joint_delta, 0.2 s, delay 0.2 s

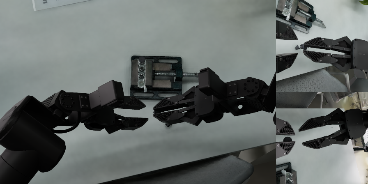R joints -37 -60 60 -113 -49 23 29, 412 -47 147, 17 81 -56, 96 -27 -11, 15. L joints -41 41 -54 -108 19 36 -54, 414 1 149, -2 -74 -67, -100 4 0, 31. Camera 158 66 1095, 31 -7 -95, -22 -97 0

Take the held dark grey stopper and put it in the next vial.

R500501498494489515482485 L502508504497502502496501
